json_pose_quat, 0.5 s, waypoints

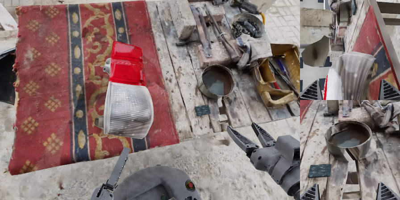R 325 -395 107, 74 -22 -64, -29 -96 0, 89. L 414 23 92, 66 -73 -20, -14 15 -98, 93. Base. Camera 368 16 715, 29 -23 -93, -43 -90 9
{"right": {"position": [0.325, -0.395, 0.107], "rotation": [0.061, 0.895, -0.134, 0.420], "gripper": 0.089}, "left": {"position": [0.414, 0.023, 0.092], "rotation": [0.226, -0.279, 0.724, -0.589], "gripper": 0.093}, "base": [0.000, 0.000, 0.000]}

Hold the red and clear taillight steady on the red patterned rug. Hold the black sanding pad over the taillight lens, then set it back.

{"right": {"rotation": [0.060, 0.896, -0.134, 0.420], "gripper": 0.090}, "left": {"rotation": [0.226, -0.279, 0.723, -0.589]}, "base": [0.019, 0.016, 0.031]}
